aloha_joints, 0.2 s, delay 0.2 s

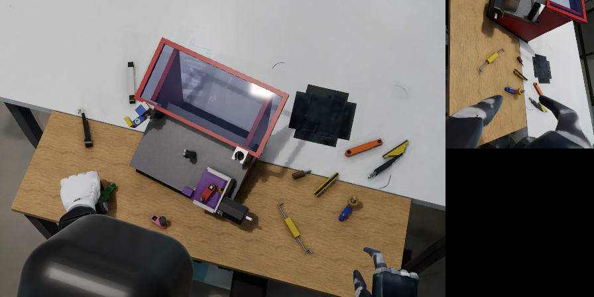R joints -19 -93 66 -49 11 25 -62, 322 -296 219, 63 49 -60, 71 -5 70, 41, tips 2 85 169, 1 144 182, -12 97 120, -32 101 120, -51 103 119. L joints -13 -16 21 -38 115 2 -72, 349 251 20, 8 -15 -99, 81 58 -2, 24, tips -13 108 156, -13 158 161, 5 116 106, 20 117 104, 41 119 105. Camera -16 -147 1315, 39 13 -91, 31 -95 0
[-0.226, -0.281, 0.370, -0.669, 2.013, 0.037, -1.255, 0.27, -0.013, 0.108, 0.156, -0.013, 0.158, 0.161, 0.005, 0.116, 0.106, 0.020, 0.117, 0.104, 0.041, 0.119, 0.105, -0.339, -1.629, 1.150, -0.853, 0.183, 0.439, -1.074, 0.46, 0.002, 0.085, 0.169, 0.001, 0.144, 0.182, -0.012, 0.097, 0.120, -0.032, 0.101, 0.120, -0.051, 0.103, 0.119]

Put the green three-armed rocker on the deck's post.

[-0.232, -0.283, 0.375, -0.685, 2.007, 0.033, -1.256, 0.00, -0.013, 0.108, 0.156, -0.014, 0.158, 0.161, 0.005, 0.116, 0.106, 0.020, 0.117, 0.104, 0.041, 0.119, 0.105, -0.339, -1.629, 1.150, -0.853, 0.183, 0.439, -1.074, 0.45, 0.001, 0.085, 0.169, 0.001, 0.145, 0.182, -0.012, 0.097, 0.120, -0.032, 0.101, 0.120, -0.051, 0.103, 0.119]
